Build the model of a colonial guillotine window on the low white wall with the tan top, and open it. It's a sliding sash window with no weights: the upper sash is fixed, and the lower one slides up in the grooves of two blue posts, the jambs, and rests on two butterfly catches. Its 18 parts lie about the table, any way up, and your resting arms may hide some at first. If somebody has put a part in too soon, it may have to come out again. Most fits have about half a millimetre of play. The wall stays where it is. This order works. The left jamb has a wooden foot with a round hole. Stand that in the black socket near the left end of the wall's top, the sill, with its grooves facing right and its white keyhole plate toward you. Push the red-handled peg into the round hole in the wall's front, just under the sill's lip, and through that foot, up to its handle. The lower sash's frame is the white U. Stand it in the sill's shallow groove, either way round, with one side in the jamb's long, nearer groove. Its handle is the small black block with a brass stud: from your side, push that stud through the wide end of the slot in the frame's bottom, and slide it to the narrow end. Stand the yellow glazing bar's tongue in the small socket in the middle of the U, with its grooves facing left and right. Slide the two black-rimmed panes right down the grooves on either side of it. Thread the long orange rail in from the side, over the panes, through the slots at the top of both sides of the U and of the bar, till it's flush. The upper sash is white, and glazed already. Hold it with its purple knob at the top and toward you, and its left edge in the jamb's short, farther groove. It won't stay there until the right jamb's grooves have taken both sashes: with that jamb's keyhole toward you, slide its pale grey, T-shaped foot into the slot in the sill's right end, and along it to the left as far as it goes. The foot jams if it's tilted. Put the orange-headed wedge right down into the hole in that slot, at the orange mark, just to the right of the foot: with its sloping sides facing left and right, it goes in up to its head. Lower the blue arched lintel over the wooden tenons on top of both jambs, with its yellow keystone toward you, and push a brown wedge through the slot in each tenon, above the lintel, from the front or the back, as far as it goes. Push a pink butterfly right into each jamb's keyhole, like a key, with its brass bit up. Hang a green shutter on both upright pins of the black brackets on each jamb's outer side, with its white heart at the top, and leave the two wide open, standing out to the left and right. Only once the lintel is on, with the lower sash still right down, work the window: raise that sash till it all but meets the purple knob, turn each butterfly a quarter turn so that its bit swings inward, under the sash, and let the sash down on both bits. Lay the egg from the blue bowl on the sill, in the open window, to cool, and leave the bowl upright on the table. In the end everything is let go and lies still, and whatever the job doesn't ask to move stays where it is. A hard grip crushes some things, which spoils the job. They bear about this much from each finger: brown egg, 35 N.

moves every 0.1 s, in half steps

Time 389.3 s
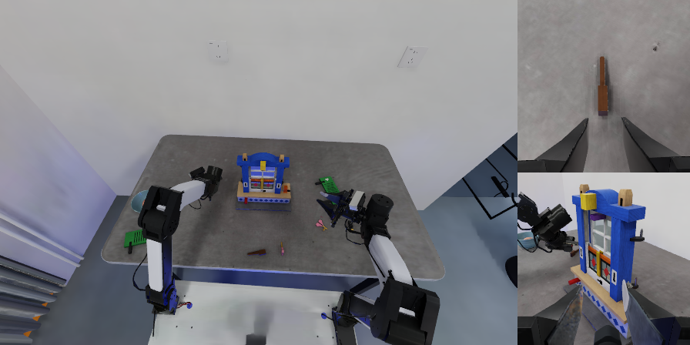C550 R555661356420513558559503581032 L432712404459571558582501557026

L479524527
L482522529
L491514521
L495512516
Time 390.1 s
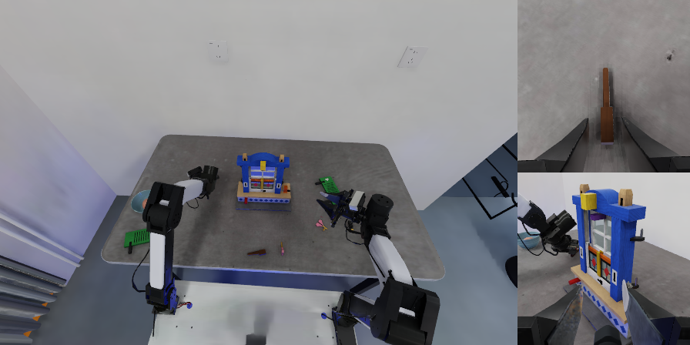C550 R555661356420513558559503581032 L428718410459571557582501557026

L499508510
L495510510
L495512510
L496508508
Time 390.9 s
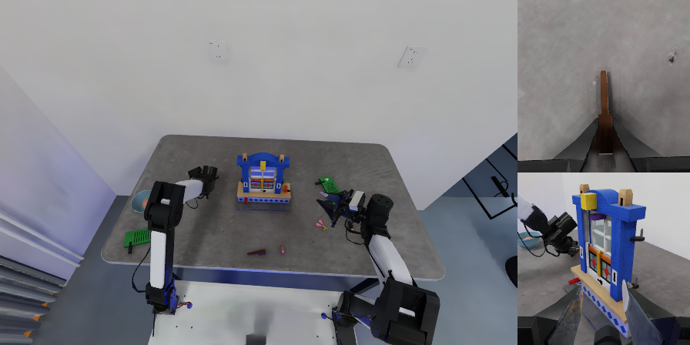C550 R555661356420513558559503581032 L427720412460571558582500557010

L500500502500502498491
L500500500500502500491
L502500498500502500491
hold
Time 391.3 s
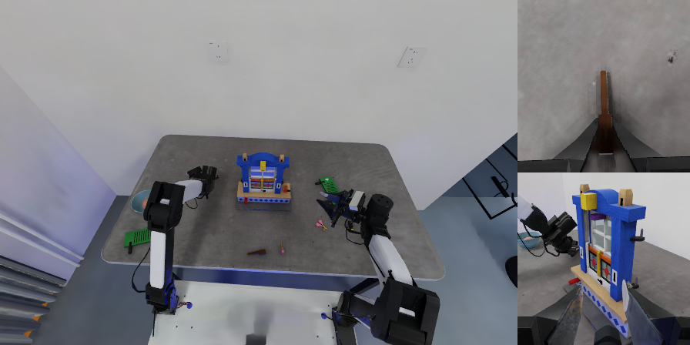C550 R555661356420513558559503581032 L427720412460571559583500556010

hold
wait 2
L500480500
L500458500
L521434481500506500491
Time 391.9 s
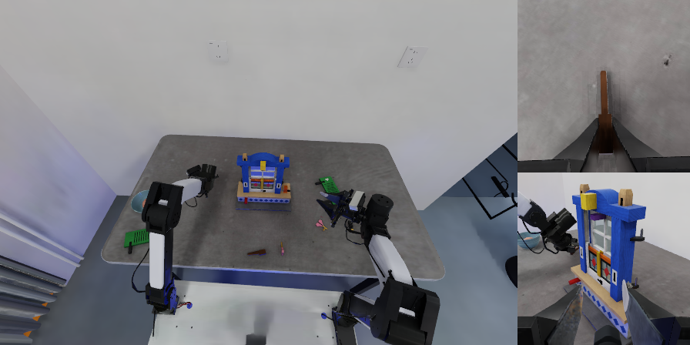C550 R555661356420513558559503581032 L427716411461571559584500555010

L542422462500512500491
L561426445500518502491
L567430436500520502491
L565432434500520502491
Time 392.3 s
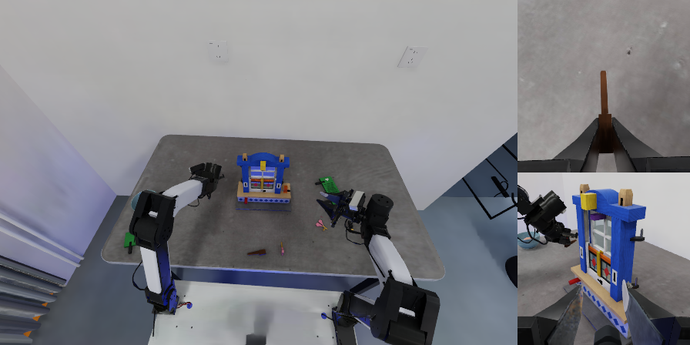C550 R555661356420513558559503581032 L439701401469571563590499544010

L565428434500520502491
L565430434500520502491
L563430435498518502491
L561430433498518502491
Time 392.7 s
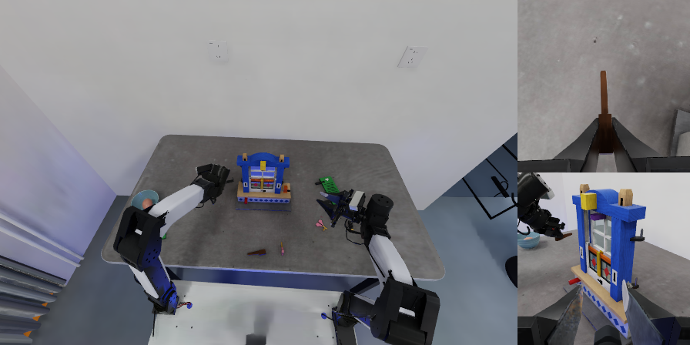C550 R555661356420513558559503581032 L453687388479571567595500530010

L561428433500516502491
L561426435502516502491
L559426435502516502491
L557424435502516502491
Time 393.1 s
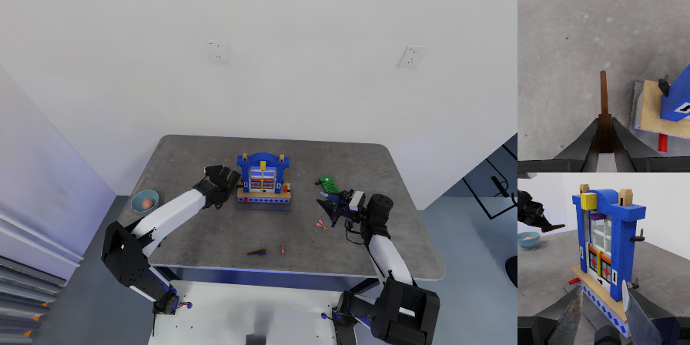C550 R555661356420513558559503581032 L466674375489571569599500516010

L559424437502516502491
L560422455502518502491
L561422473502518502491
L550436495502514502491
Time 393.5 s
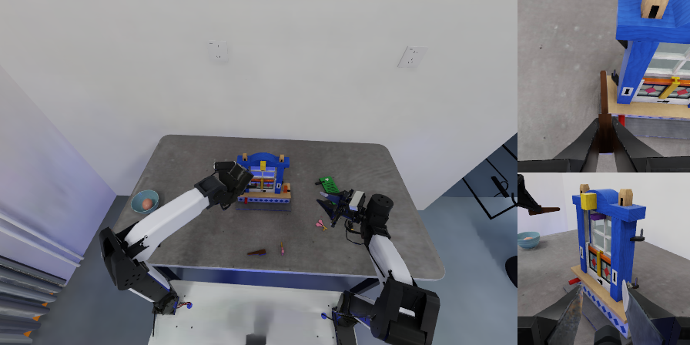C550 R555661356420513558559503581032 L479659368499570571600498503010

L538454506500510504491
L529466512500508504491
L529470514500508502491
L519480515500506502491
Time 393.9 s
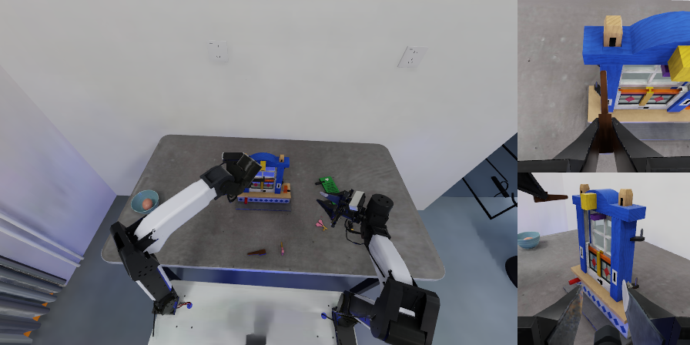C550 R555661356420513558559503581032 L485653370502570571600499498010

L511488513
L505492512500502502491
L505490514
L503492510
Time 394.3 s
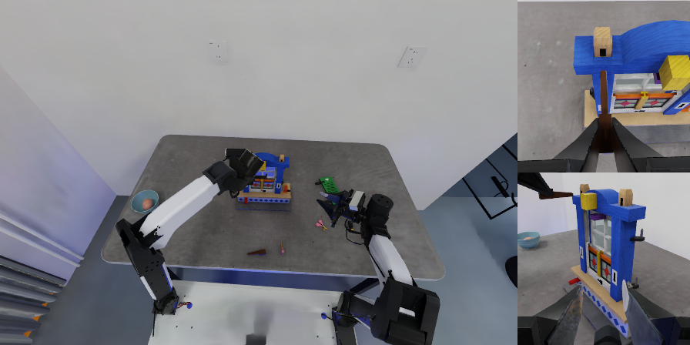C550 R555661356420513558559503581032 L487651373503571570600500496010

L500496506
L498496502
L498496502
L498496502
L500496502
L498496502
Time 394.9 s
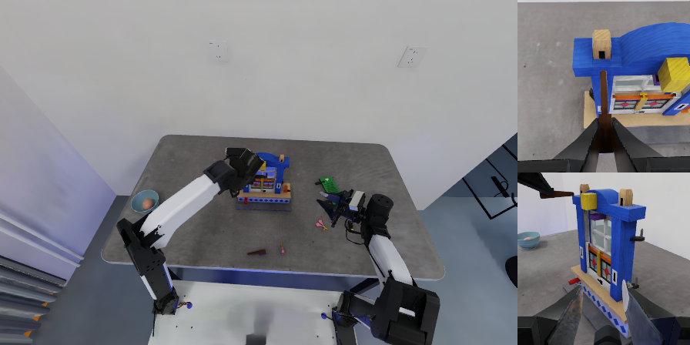C550 R555661356420513558559503581032 L487651373503571570600500496010

hold
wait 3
L499500510500502500491
L499502518
L503502514
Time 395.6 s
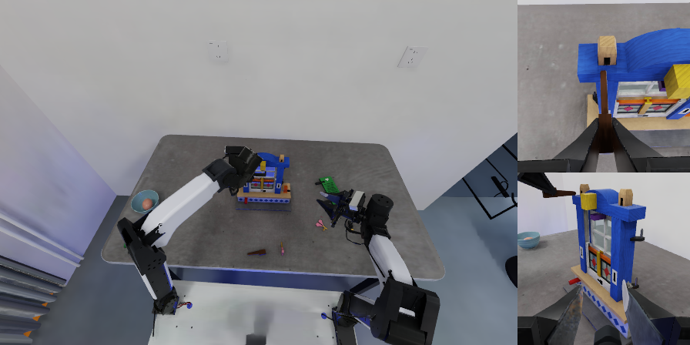C550 R555661356420513558559503581032 L486651375502571571600501496010

L506502506
L506500506
L507500510
L505500514
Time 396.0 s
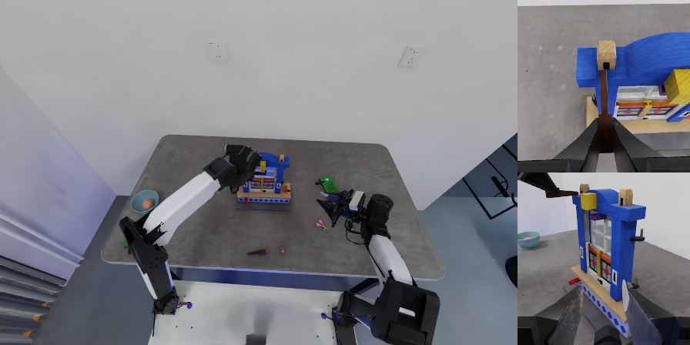C550 R555661356420513558559503581032 L487651377502571571600501496010

L507500514
L507502512
L507502512
L505502514
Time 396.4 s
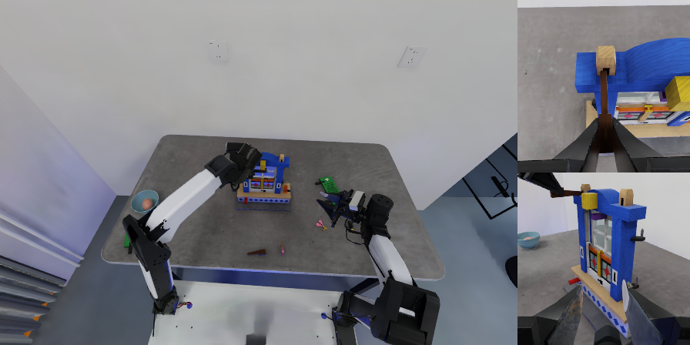C550 R555661356420513558559503581032 L487651379502571571600501496010

L505502510
L504502506
L504502506
L504502506
L504502506
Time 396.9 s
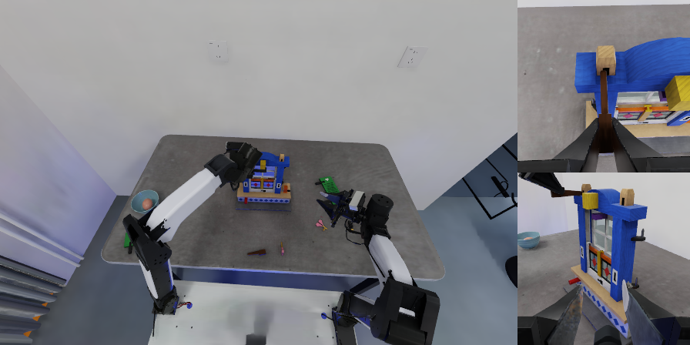C550 R555661356420513558559503581032 L487651379503571570600501495010

L504500506
L504500506
L504500506
L504500506
L504500504
L504500504
L504500506
L504500506
L504500506
L504498500500500498491
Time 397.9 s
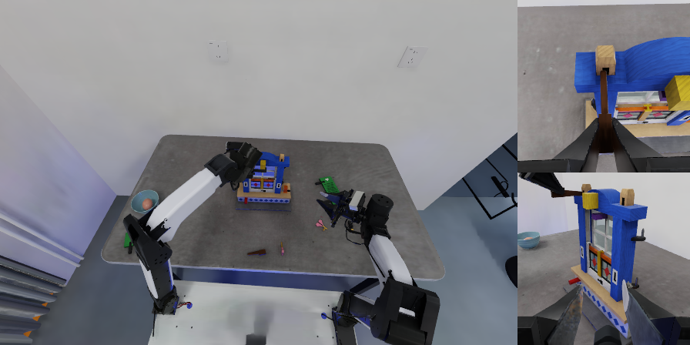C550 R555661356420513558559503581032 L487651379503571570600501495010

L504498492496500498491
L505498488
L503498488496498498491
L503498488
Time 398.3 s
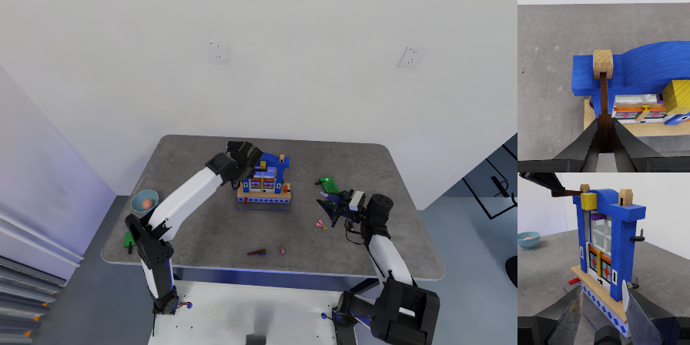C550 R555661356420513558559503581032 L488651379503572569600500495010

L499500488
L499502488
L499500488
L499500488
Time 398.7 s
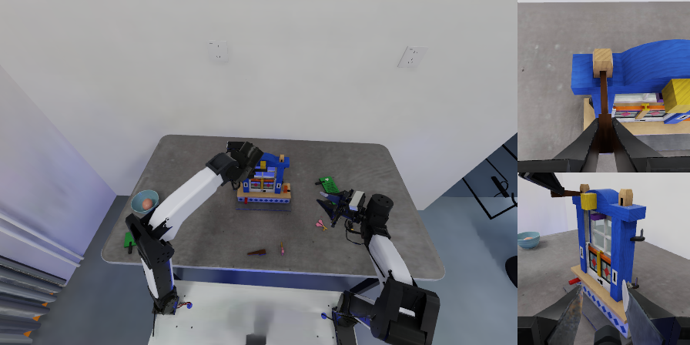C550 R555661356420513558559503581032 L488651378503573569600500496010

L498500492
L498498496
L498498498
hold
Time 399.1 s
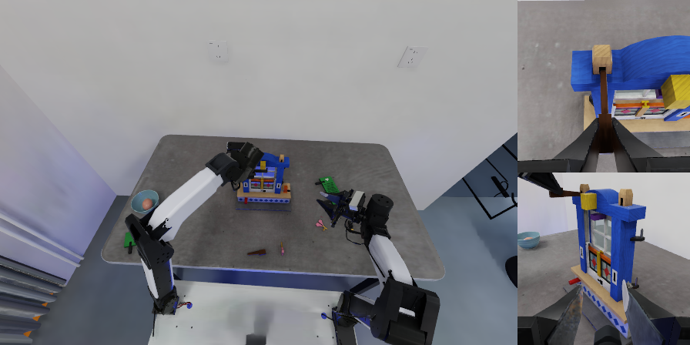C550 R555661356420513558559503581032 L488651378503573568600500495010

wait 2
L500502494502500500491
L499502490504500500491
L500500500
L501498510
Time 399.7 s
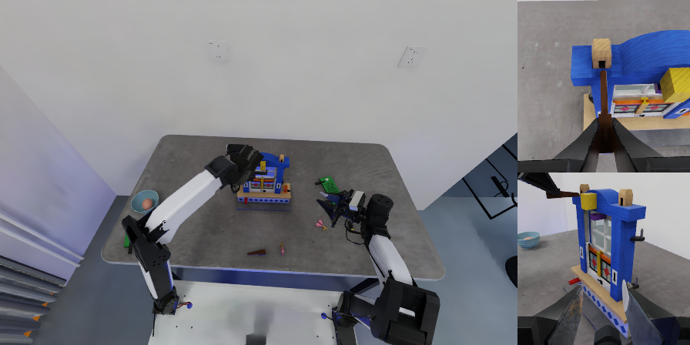C550 R555661356420513558559503581032 L488651376503572569600500495010

L499498518
L499500520
L501502514
L502502506
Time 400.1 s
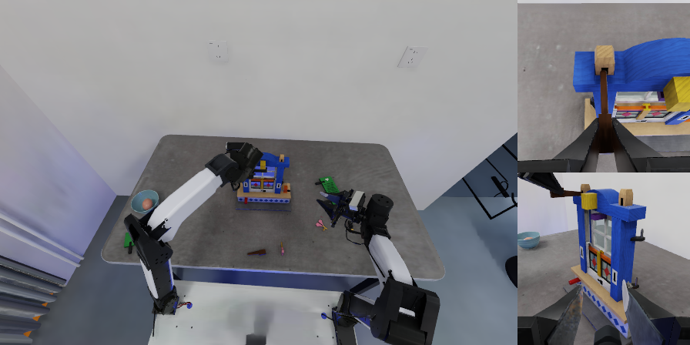C550 R555661356420513558559503581032 L487651378502572569600500496010

L502500504
L502500504
L502502504
L502502504
L502500504
L502500504
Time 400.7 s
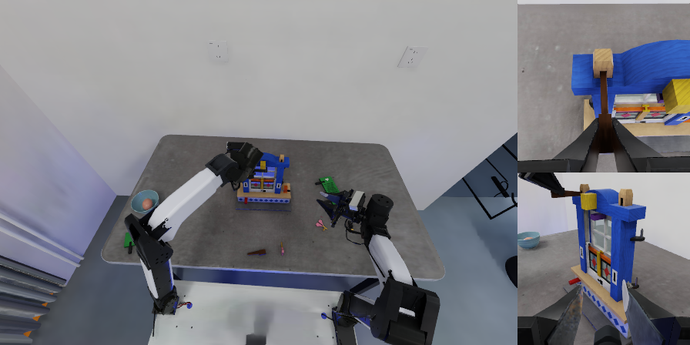C550 R555661356420513558559503581032 L488651379503572570600500496010

hold
hold
hold
L500500504
L500500508
